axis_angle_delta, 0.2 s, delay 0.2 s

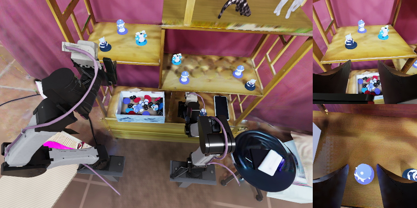R 347 -187 36, 90 10 -42, 11 -99 0, 59. L 209 147 505, 99 -8 8, -8 -100 -1, 58. Camera -196 -47 900, 54 3 -84, 8 -100 1

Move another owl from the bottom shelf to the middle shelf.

right position: 0.0 0.0 0.1; rotation: -0.01 0.21 0.98 0.4; gripper: 2.0
left position: 0.0 0.0 0.0; gripper: 5.8
